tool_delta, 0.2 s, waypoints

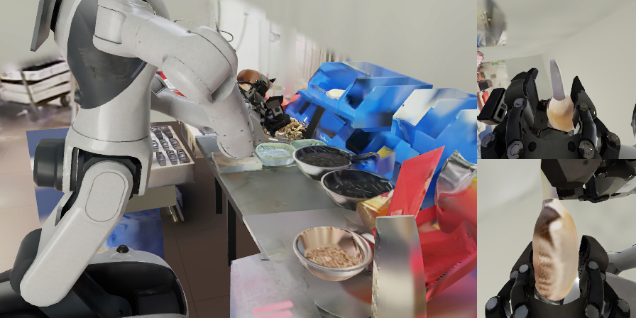R 47 259 1236, 19 -35 92, -70 61 38, 59. L 109 287 1290, 64 -61 -46, -34 -76 55, 44. Camera 566, 0 37 93, 100 0 0

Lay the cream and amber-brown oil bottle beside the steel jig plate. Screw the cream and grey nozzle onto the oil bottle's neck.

R502496493499504495460 L504504487504501501502
